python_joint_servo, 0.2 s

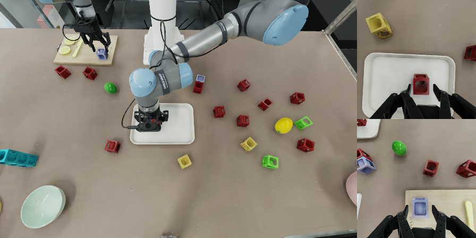R joints -23 -114 133 -72 61 112, 73 -367 59, 24 -2 -97, -6 -100 0, 70. L joints -32 -158 -54 -101 -111 -67, 526 -60 47, 0 0 -100, -1 -100 0, 67. Camera 804 10 700, -41 7 -91, 5 100 5
right.servo_j([-0.408, -1.989, 2.315, -1.257, 1.058, 1.961])
right.gripper.move(0.070)
left.servo_j([-0.564, -2.752, -0.936, -1.756, -1.944, -1.163])
left.gripper.move(0.067)

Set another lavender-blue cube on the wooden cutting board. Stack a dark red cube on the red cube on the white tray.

right.servo_j([-0.433, -2.027, 2.387, -1.302, 1.043, 1.985])
right.gripper.move(0.071)
left.servo_j([-0.578, -2.741, -1.002, -1.697, -1.954, -1.161])
left.gripper.move(0.072)
